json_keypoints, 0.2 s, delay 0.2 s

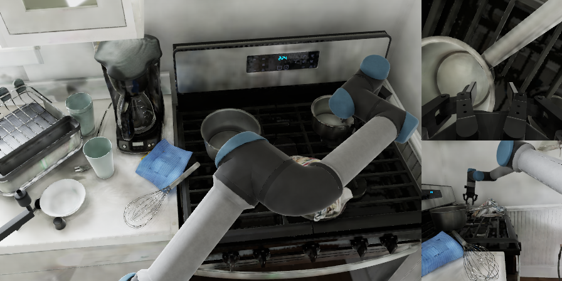R 820 -379 111, 18 -1 -98, -71 -69 -12, 45. Camera -186 -107 1103, 64 13 -76, 20 -98 0
{"arm": {"points": [798.4, -377.0, 228.9, 843.0, -356.4, 114.8, 796.8, -401.2, 107.0]}}

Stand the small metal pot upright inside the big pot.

{"arm": {"points": [798.5, -375.2, 227.0, 827.2, -370.0, 110.1, 812.8, -384.0, 107.7]}}
